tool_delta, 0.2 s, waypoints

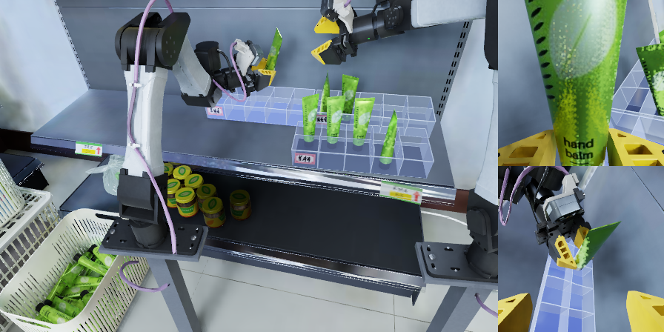R 138 312 821, -86 32 40, 21 -50 84, 60. L 23 414 911, 91 2 41, 37 41 -84, 30. Camera 1016, -5 64 77, 100 8 0

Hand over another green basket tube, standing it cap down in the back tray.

R496504505501504498501 L539515513508507519470
